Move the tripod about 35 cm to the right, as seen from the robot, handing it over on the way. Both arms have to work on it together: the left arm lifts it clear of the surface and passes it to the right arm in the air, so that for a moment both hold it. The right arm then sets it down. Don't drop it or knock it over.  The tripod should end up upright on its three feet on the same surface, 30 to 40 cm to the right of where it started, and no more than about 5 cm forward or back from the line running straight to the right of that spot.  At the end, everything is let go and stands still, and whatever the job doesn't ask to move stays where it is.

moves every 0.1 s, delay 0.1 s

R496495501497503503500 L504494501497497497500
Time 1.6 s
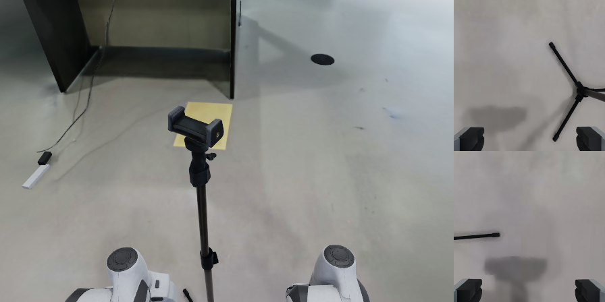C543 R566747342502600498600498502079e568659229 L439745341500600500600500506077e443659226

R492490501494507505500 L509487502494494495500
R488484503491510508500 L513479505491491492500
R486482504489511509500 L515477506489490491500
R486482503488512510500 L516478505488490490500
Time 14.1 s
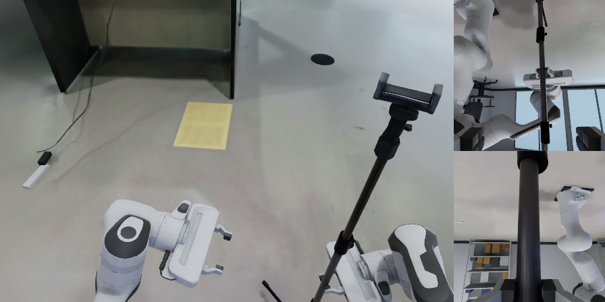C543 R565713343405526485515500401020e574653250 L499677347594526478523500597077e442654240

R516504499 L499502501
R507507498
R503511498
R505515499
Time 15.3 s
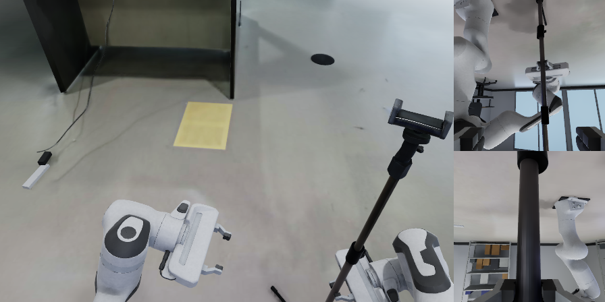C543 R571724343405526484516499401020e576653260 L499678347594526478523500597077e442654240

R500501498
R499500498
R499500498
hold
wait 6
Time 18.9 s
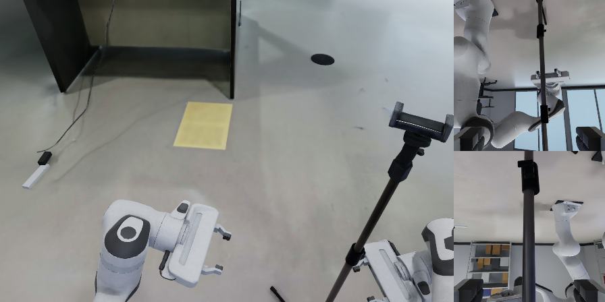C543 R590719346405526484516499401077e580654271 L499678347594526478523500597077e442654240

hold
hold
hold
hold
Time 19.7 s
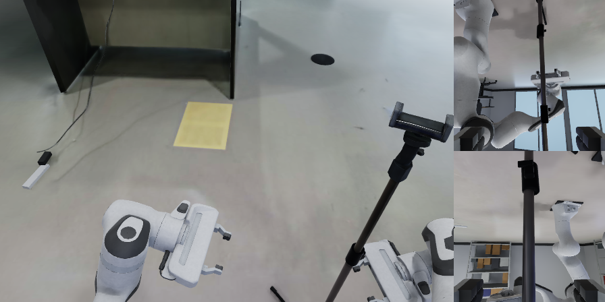C543 R590719346405526484516499401077e580654271 L499678347594526478523500597077e442654240

hold
hold
hold
hold
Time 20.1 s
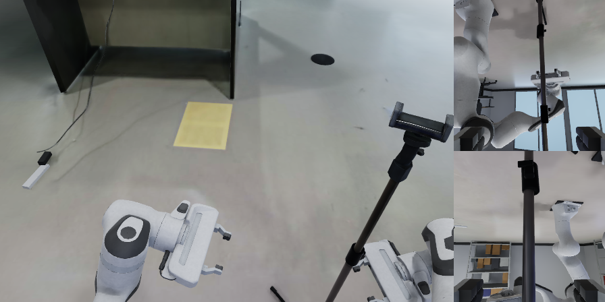C543 R590719346405526484516499401077e580654271 L499678347594526478523500597077e442654240

done
